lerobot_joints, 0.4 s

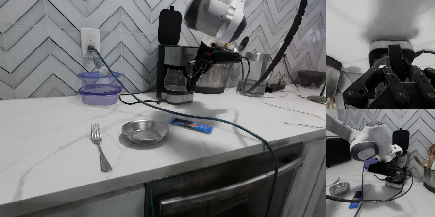R joints -6 15 -16 -110 30 149 -46, 681 -239 119, 47 2 -88, -5 100 -1, 27. Camera 49 325 262, 79 -53 -32, -54 -84 6
{"j1.pos": -5.9, "j2.pos": 15.1, "j3.pos": -16.1, "j4.pos": -109.6, "j5.pos": 30.1, "j6.pos": 148.7, "j7.pos": -46.2, "grip.pos": 32}

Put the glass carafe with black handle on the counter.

{"j1.pos": -5.8, "j2.pos": 14.7, "j3.pos": -16.3, "j4.pos": -110.5, "j5.pos": 29.9, "j6.pos": 148.8, "j7.pos": -45.8, "grip.pos": 0}
